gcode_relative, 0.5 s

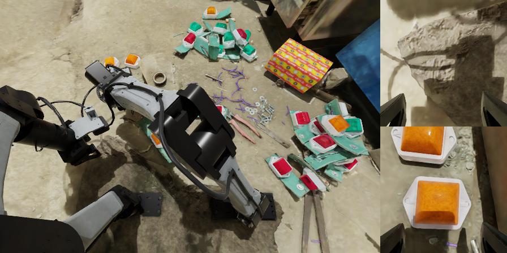R 384 218 56, 52 14 -84, 34 -94 5, 67. L 170 305 107, 5 -10 -99, -72 -69 3, 66. Camera 62 -2 563, 37 0 -93, 1 -100 1

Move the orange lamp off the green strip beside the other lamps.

T1 G91 G1 X6.5 Y-45.9 Z32.1 A0.6 B2.5 C5.7 S71.6
T2 G91 G1 X15.5 Y-43.5 Z-1.9 A1.0 B-0.5 C-1.5 S65.1
